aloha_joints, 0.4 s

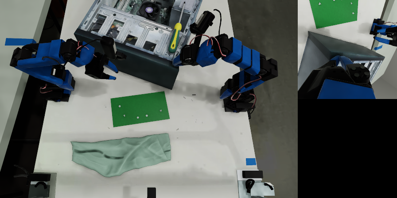R joints 12 -20 -1 71 18, 35 -65 183, 8 65 -76, -15 76 63, 0. L joints -3 -38 24 68 78, 11 107 146, 3 -58 -81, -97 18 -17, 16. Camera -266 5 678, 34 -2 -94, 5 -100 4
[-0.045, -0.656, 0.417, 1.194, 1.360, 0.14, 0.207, -0.350, -0.021, 1.234, 0.317, 0.00]

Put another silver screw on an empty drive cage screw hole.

[0.137, -0.666, 0.747, 0.899, 1.360, 0.15, 0.216, -0.330, -0.007, 1.237, 0.317, 0.00]
